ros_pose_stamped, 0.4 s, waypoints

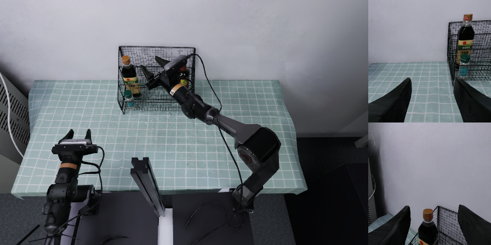R 399 48 368, 75 66 11, 66 -75 1, 60. L 193 303 234, 98 5 -17, 4 -100 -6, 52. Camera -177 -48 937, 50 -3 -86, -2 -100 2
right_pose: {position: {x: 0.3992, y: 0.0476, z: 0.3681}, orientation: {x: -0.622, y: -0.240, z: -0.699, w: 0.259}}
right_gripper: {position: 0.0598}
left_pose: {position: {x: 0.1931, y: 0.3027, z: 0.2340}, orientation: {x: -0.764, y: 0.006, z: -0.644, w: 0.035}}
left_gripper: {position: 0.0519}

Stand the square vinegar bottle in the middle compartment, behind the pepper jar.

right_pose: {position: {x: 0.3691, y: 0.0316, z: 0.3639}, orientation: {x: -0.649, y: -0.246, z: -0.669, w: 0.264}}
right_gripper: {position: 0.0595}
left_pose: {position: {x: 0.1934, y: 0.3026, z: 0.2343}, orientation: {x: -0.764, y: 0.006, z: -0.644, w: 0.035}}
left_gripper: {position: 0.0527}
